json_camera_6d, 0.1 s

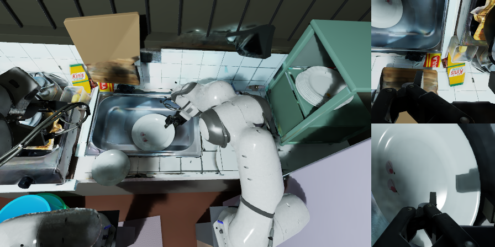R -97 19 1155, -60 57 56, 70 5 71, 63. L -432 -51 601, -12 -4 99, -99 1 -12, 88. Camera 1054, 9 -48 -87
{"right": {"position": [-0.097, 0.019, 1.155], "rotation": [-0.375, -0.822, 0.429, 0.704, 0.049, 0.709], "gripper": 0.063}, "left": {"position": [-0.432, -0.051, 0.601], "rotation": [0.008, 0.999, 0.040, -0.993, 0.012, -0.117], "gripper": 0.088}}

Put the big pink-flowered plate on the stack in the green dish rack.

{"right": {"position": [-0.103, 0.022, 1.154], "rotation": [-0.373, -0.821, 0.431, 0.708, 0.049, 0.705], "gripper": 0.063}, "left": {"position": [-0.432, -0.051, 0.601], "rotation": [0.008, 0.999, 0.040, -0.993, 0.012, -0.116], "gripper": 0.089}}
